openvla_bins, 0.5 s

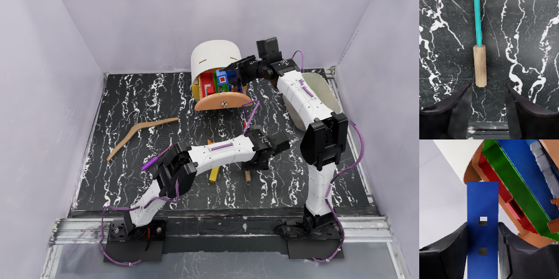R 56 -235 923, -65 -14 74, 25 89 38, 32. L 159 101 951, 3 12 99, 100 -6 -3, 40. Camera 951, -3 -50 -86

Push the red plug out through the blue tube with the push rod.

128 128 135 111 129 128 0 129 128 128 129 128 128 113
